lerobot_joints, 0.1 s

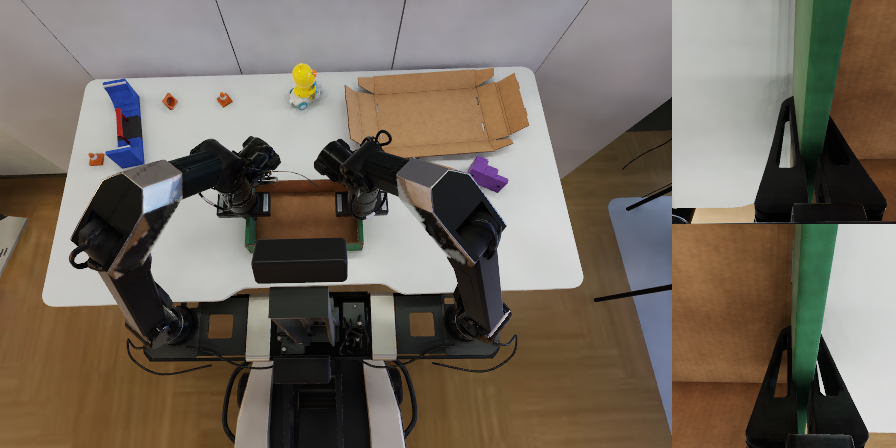R joints 46 119 -82 53 1 44, 231 -92 33, 0 -1 -100, 1 -100 1, 9. L joints -38 112 -71 49 0 -39, 229 151 32, -1 1 -100, 2 -100 -1, 9. Camera -48 -36 820, 31 0 -95, -1 -100 0
{"right_j1.pos": 46.0, "right_j2.pos": 119.2, "right_j3.pos": -82.3, "right_j4.pos": 52.9, "right_j5.pos": 0.6, "right_j6.pos": 44.2, "right_grip.pos": 9, "left_j1.pos": -38.0, "left_j2.pos": 111.8, "left_j3.pos": -71.1, "left_j4.pos": 49.1, "left_j5.pos": 0.1, "left_j6.pos": -39.3, "left_grip.pos": 9}

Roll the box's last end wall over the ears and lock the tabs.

{"right_j1.pos": 46.0, "right_j2.pos": 119.0, "right_j3.pos": -81.5, "right_j4.pos": 52.2, "right_j5.pos": 0.7, "right_j6.pos": 44.3, "right_grip.pos": 0, "left_j1.pos": -37.9, "left_j2.pos": 111.4, "left_j3.pos": -70.6, "left_j4.pos": 48.1, "left_j5.pos": -0.3, "left_j6.pos": -39.1, "left_grip.pos": 0}
